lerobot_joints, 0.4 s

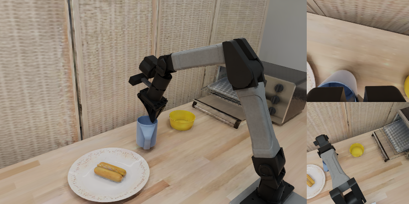R joints 10 116 97 -47 -2 -4, 439 81 106, 39 11 -91, 25 -97 -1, 3. Camera -177 596 557, 70 -58 -42, -62 -78 4
{"j1.pos": 10.1, "j2.pos": 116.4, "j3.pos": 96.9, "j4.pos": -46.7, "j5.pos": -2.2, "j6.pos": -3.9, "grip.pos": 5}

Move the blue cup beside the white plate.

{"j1.pos": 10.3, "j2.pos": 117.9, "j3.pos": 95.3, "j4.pos": -43.8, "j5.pos": -2.2, "j6.pos": -3.9, "grip.pos": 0}
